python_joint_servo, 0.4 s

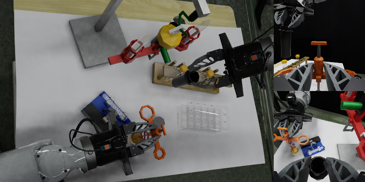R joints -31 -14 13 -94 36 -14 70, 345 -227 267, -9 71 -70, 97 22 9, 28. L joints 66 -55 1 -89 -27 -36 -4, 225 -143 184, 20 -98 6, -98 -20 0, 16. Camera 149 203 924, 22 -38 -90, -10 -93 37
right.servo_j([-0.535, -0.252, 0.226, -1.641, 0.635, -0.240, 1.215])
right.gripper.move(0.028)
left.servo_j([1.150, -0.958, 0.010, -1.550, -0.479, -0.632, -0.070])
left.gripper.move(0.016)

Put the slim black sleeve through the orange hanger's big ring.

right.servo_j([-0.357, -0.182, 0.012, -1.816, 0.745, -0.168, 1.220])
right.gripper.move(0.000)
left.gripper.move(0.000)
